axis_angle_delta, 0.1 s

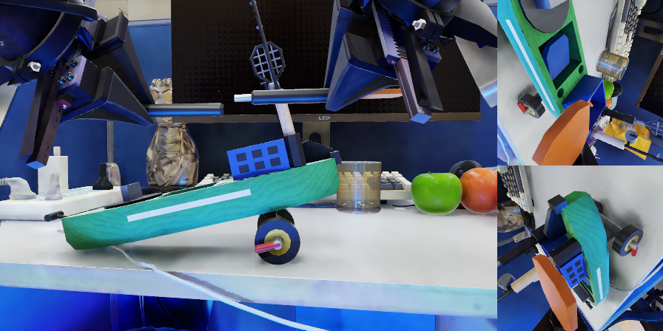R 278 -85 158, 76 33 -56, -59 1 -80, 11. L 285 73 143, 76 -46 -47, 52 -1 85, 11. Camera -33 -16 111, 100 0 -4, 0 -100 0

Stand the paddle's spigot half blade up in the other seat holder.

right position: 0.0 0.0 0.3; rotation: -0.18 -0.96 -0.20 5.2; gripper: 0.0
left position: 0.0 0.1 0.5; rotation: 0.15 0.95 0.29 3.5; gripper: 0.0
